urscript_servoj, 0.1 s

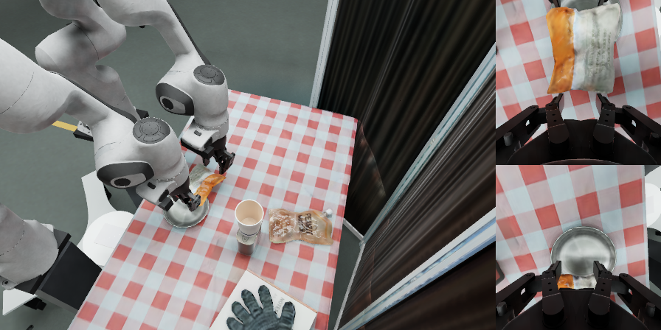R joints 7 8 26 -152 -1 162 95, 357 -4 73, 1 7 -100, -96 29 1, 50. L joints -21 5 5 -153 -13 157 58, 398 137 76, -2 -7 -100, -96 29 0, 50. Camera 660 -392 890, -16 56 -81, 96 28 0
servoj([0.1199, 0.1313, 0.4513, -2.6595, -0.0220, 2.8271, 1.6636]) # right
rq_move(106) # right
servoj([-0.3605, 0.0867, 0.0911, -2.6736, -0.2193, 2.7471, 1.0105]) # left
rq_move(105) # left

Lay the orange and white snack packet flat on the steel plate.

servoj([0.0635, 0.0559, 0.4793, -2.7724, 0.1101, 2.8781, 1.5136]) # right
rq_move(104) # right
servoj([-0.4182, 0.0877, 0.0392, -2.6925, -0.2270, 2.7791, 0.9114]) # left
